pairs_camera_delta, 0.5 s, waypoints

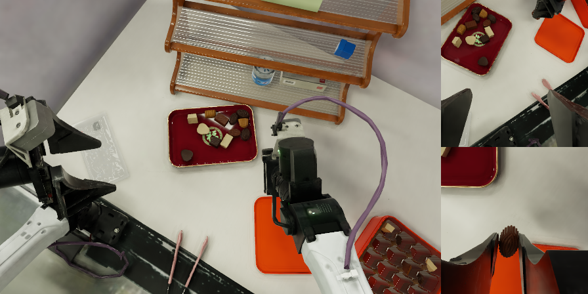R 127 62 665, -6 -33 94, 99 -10 3, 22. L -193 27 451, 84 -19 51, 46 76 -46, 86. Camera 761, 0 -27 -96

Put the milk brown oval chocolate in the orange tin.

R: position x=+145 y=+118 z=-48 rotation rx=+12.7 ry=-1.2 rz=+0.0 grip=-6 | L: rotation rx=+0.0 ry=+0.0 rz=+0.1
